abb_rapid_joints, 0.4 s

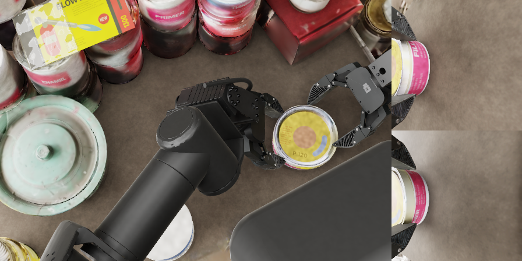R joints 10 -40 10 -95 -161 4 -72, 281 -237 48, -5 55 -83, -100 -10 -1, 83. L joints -31 7 -66 -78 159 -24 64, 295 -151 46, -24 -51 -83, 91 -41 -1, 82. Camera 105 100 1107, 24 -10 -96, -40 -92 0
T_ROB_R: MoveAbsJ [9.8,-40.2,9.9,-95.3,-161.2,3.9,-71.7], vmax, fine, tool0;
T_ROB_R: g_MoveTo 83.3;
T_ROB_L: MoveAbsJ [-30.8,6.9,-65.8,-77.6,158.9,-24.1,63.9], vmax, fine, tool0;
T_ROB_L: g_MoveTo 82.1;

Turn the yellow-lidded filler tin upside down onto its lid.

T_ROB_R: MoveAbsJ [11.1,-40.5,8.9,-99.0,-161.8,1.8,-73.0], vmax, fine, tool0;
T_ROB_R: g_MoveTo 74.2;
T_ROB_L: MoveAbsJ [-30.7,7.5,-65.6,-81.1,158.5,-26.3,64.7], vmax, fine, tool0;
T_ROB_L: g_MoveTo 74.0;
